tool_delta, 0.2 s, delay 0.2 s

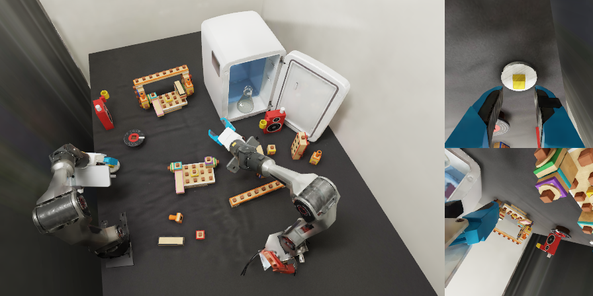R -7 895 633, -31 60 74, -65 43 -62, 55. L -463 980 509, 3 94 34, -100 1 7, 42. Camera 1030, 1 86 51, 100 -1 0

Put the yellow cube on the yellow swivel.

R500500500500500500501 L502501522500500501504
